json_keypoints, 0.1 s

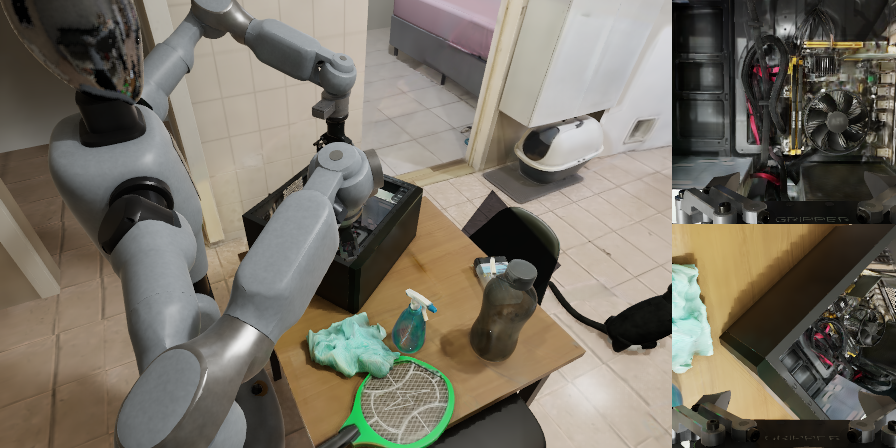R 350 -214 378, 23 48 -84, 8 85 51, 102. L 515 170 257, 0 0 -100, -55 84 0, 102. Camera 73 -798 973, 31 68 -66, 91 -42 0
{"right": {"points": [322.9, -272.6, 479.1, 345.2, -266.5, 346.5, 355.6, -162.4, 409.0]}, "left": {"points": [515.3, 170.4, 377.1, 481.8, 221.2, 257.1, 548.5, 119.2, 257.1]}}

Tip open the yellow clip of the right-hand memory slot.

{"right": {"points": [320.2, -252.3, 474.6, 343.1, -254.7, 342.0, 337.1, -145.1, 394.9]}, "left": {"points": [515.1, 170.3, 377.0, 481.7, 221.1, 257.0, 548.3, 119.1, 257.1]}}
